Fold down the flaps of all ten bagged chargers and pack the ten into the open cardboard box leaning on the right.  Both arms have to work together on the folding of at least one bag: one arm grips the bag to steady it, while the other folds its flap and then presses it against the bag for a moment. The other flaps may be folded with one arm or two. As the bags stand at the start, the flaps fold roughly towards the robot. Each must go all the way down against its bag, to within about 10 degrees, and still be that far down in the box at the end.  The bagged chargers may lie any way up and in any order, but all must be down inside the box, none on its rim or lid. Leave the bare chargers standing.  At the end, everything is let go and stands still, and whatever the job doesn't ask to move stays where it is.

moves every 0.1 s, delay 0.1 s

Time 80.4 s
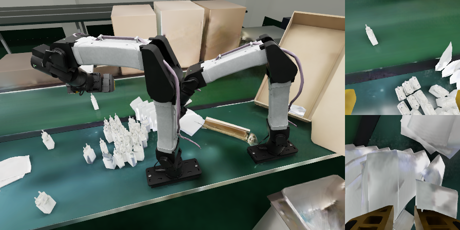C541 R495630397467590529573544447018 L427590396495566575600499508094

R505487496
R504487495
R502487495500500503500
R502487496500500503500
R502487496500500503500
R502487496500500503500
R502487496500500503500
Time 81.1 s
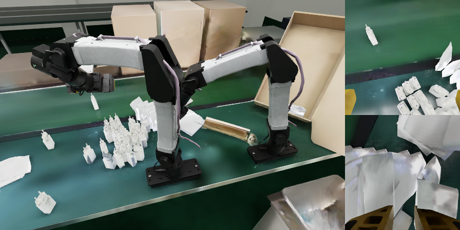C541 R497631397469591529574542447018 L427590396495566575600499508094

R501488497500500504500
R500491497500500503500
R501496498
hold
R500502500
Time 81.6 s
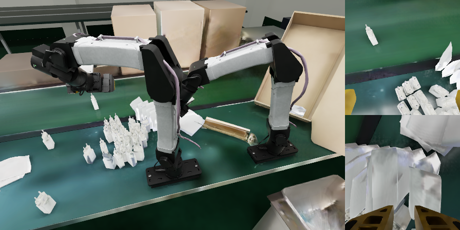C541 R497627396467590529573544447018 L427590396495566575600499508094

R500501500
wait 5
R501503499500500500508
R502505499500500500508
R502507499500500500505
R501507499
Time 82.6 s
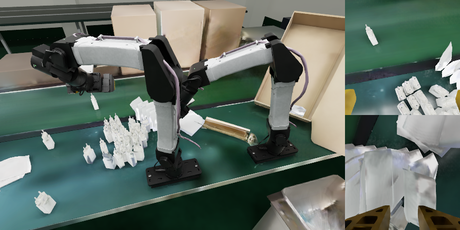C541 R498629396467590529573544447025 L427590396495566575600499508094

R500507499
R500507499
R500508499
R500509500
R500511499499500498500
